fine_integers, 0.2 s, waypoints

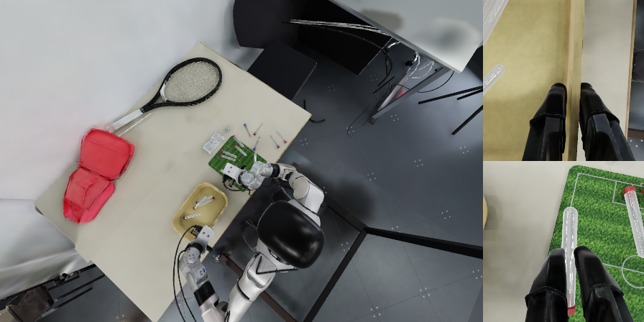R 296 -53 51, 67 15 -73, 22 -98 -1, 10. L 210 190 50, 12 -54 -83, -99 -8 -9, 5. Camera 162 23 880, 15 -19 -97, -79 -61 0
29552,-5303,5124,-28262,-3119,-11172,1033,21018,19025,4973,19774,-18787,6883,513

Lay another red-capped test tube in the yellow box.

29637,-5316,6011,-27945,-3117,-11917,0,21019,19023,4975,19782,-18773,6894,0
